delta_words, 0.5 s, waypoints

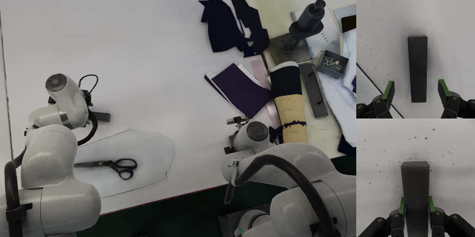R 251 1242 216, 1 100 -1, 97 -1 23, 38. L -378 1202 367, 1 100 0, 10 0 100, 76. Camera 1267, 0 96 28, 100 0 0

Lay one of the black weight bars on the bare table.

R left 2 down 7 away 6 tipaway 1 close 38 L down 6 away 6 tipaway 0 close 1
